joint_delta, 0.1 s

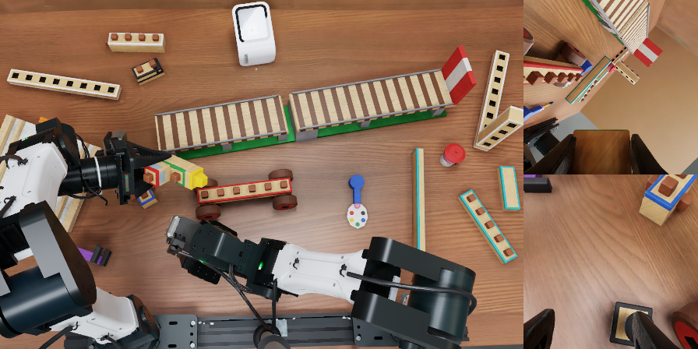R joints 70 104 46 12 1 2, 161 164 61, 28 67 -69, 92 -39 -1, 45. L joints 22 98 58 -64 68 -23, 290 192 166, 24 -90 -36, 67 -11 74, 31. Camera 22 33 910, 31 -2 -95, -3 -100 1

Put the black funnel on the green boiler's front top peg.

R492476456503525527499 L529497495506502499469
